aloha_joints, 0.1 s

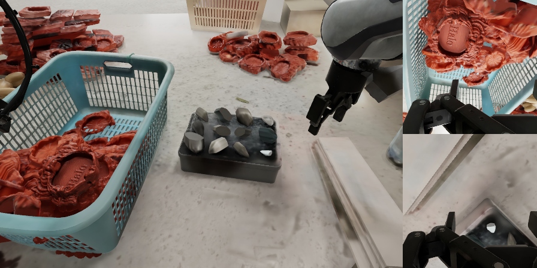R joints 17 -10 -15 -133 1 124 -31, 482 -281 250, 0 4 -100, -52 85 4, 88. L joints 3 -63 8 -160 5 125 4, 344 366 390, 47 1 -88, -2 100 0, 88. Camera -4 36 672, 75 -4 -66, -5 -100 0
[0.048, -1.107, 0.132, -2.799, 0.084, 2.185, 0.073, 1.00, 0.290, -0.166, -0.259, -2.321, 0.009, 2.160, -0.534, 1.00]

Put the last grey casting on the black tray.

[0.048, -1.107, 0.132, -2.799, 0.084, 2.185, 0.073, 1.00, 0.284, -0.174, -0.258, -2.320, -0.046, 2.148, -0.484, 1.00]
